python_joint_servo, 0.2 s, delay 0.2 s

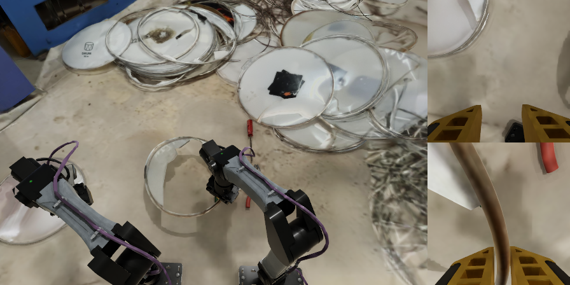R joints 34 93 69 -67 -1 68, 229 -30 113, -1 1 -100, -55 -83 0, 10. L joints 57 75 74 -76 7 29, 154 390 212, 23 13 -96, 45 -89 -1, 32. Camera -116 -5 945, 56 1 -83, 3 -100 1
right.servo_j([0.594, 1.625, 1.212, -1.168, -0.015, 1.184])
right.gripper.move(0.010)
left.servo_j([0.989, 1.305, 1.294, -1.323, 0.121, 0.512])
left.gripper.move(0.032)

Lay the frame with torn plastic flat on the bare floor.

right.servo_j([0.761, 1.739, 1.379, -1.150, -0.014, 1.388])
right.gripper.move(0.000)
left.servo_j([1.002, 1.271, 1.304, -1.314, 0.140, 0.521])
